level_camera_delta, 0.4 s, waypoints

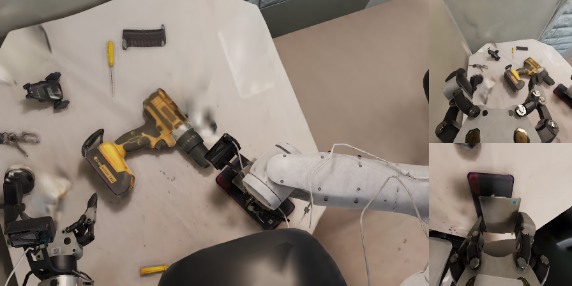R 95 1251 133, -6 100 6, 66 0 75, 67. L -281 1061 83, -16 29 95, 99 -2 17, 120. Camera 1291, 0 99 17, 100 0 0

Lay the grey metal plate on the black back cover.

R494504490500500501490
